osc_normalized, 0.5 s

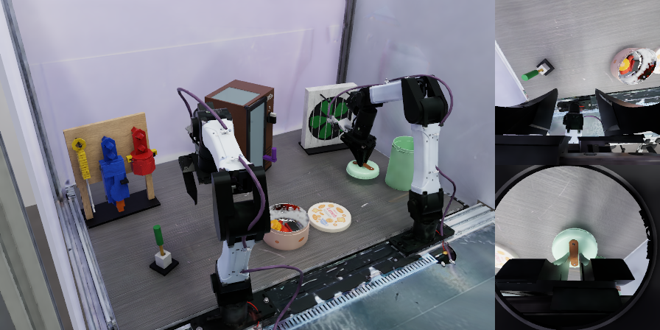R 344 -367 67, 15 5 -99, 28 -96 -1, 20. L 225 259 204, 41 -7 -91, -16 -99 0, 78. Camera -624 606 853, 75 -40 -52, -47 -88 0

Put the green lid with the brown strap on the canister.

[-0.206, 0.073, 0.645, -0.024, -0.035, -0.492, 0.99, 0.000, 0.000, 0.000, 0.000, 0.000, 0.000, -0.80]
